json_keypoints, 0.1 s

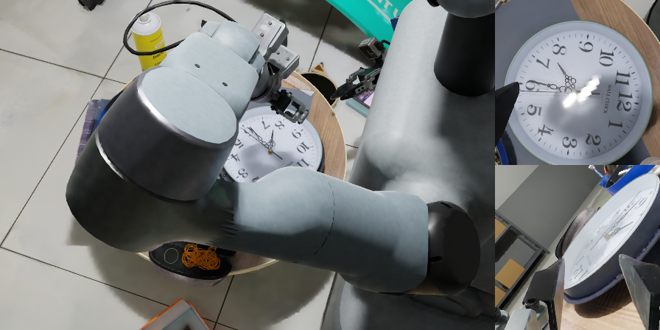R 153 -258 82, 58 82 0, 58 -40 -71, 39. L 244 -99 213, -17 -45 -88, -94 34 1, 101. Camera 108 478 1016, 17 -47 -87, -94 -33 0
{"right": {"points": [83.5, -356.1, 81.3, 135.6, -246.0, 102.5, 169.6, -269.9, 60.8]}, "left": {"points": [264.6, -44.4, 317.9, 187.6, -78.1, 213.1, 301.4, -119.2, 212.5]}}

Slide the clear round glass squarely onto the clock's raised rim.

{"right": {"points": [84.0, -357.3, 82.3, 135.7, -247.0, 104.1, 170.5, -271.3, 61.5]}, "left": {"points": [264.4, -44.4, 317.8, 187.4, -78.0, 212.9, 301.2, -119.0, 212.3]}}
